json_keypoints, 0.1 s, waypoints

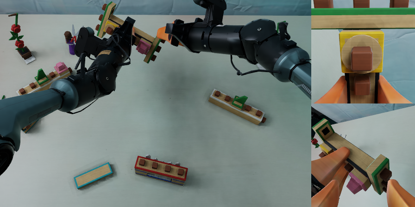R 439 -59 226, 54 67 -52, 28 -72 -64, 53. L 483 51 180, 91 -23 -34, 23 -41 88, 31. Camera -11 -3 706, 48 -3 -88, -2 -100 2
{"right": {"points": [373.9, -139.3, 287.7, 428.5, -33.3, 248.8, 448.6, -85.5, 202.6]}, "left": {"points": [373.8, 79.4, 221.2, 488.8, 40.8, 202.7, 477.1, 61.7, 157.3]}}

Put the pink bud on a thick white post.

{"right": {"points": [366.1, -117.7, 285.7, 436.5, -19.0, 253.1, 443.2, -68.9, 199.6]}, "left": {"points": [371.8, 82.8, 219.0, 483.6, 55.0, 183.8, 477.1, 59.3, 165.4]}}
